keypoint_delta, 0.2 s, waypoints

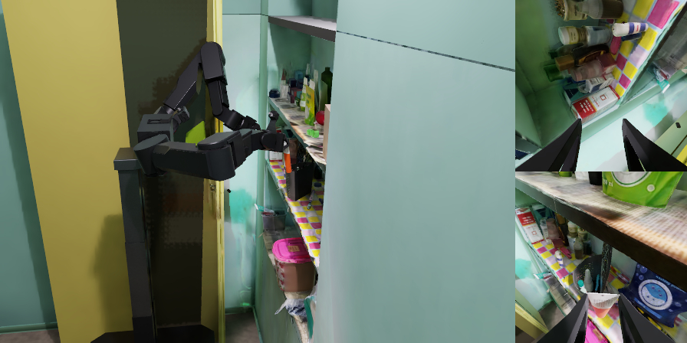R 95 500 1668, 58 32 75, 80 -6 -60, 30. L 1 562 1980, 63 57 53, -53 81 -25, 41. Camera 758, 0 34 94, 100 0 0

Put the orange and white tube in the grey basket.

R479497530538477480488483514 L500500500498504498502497501
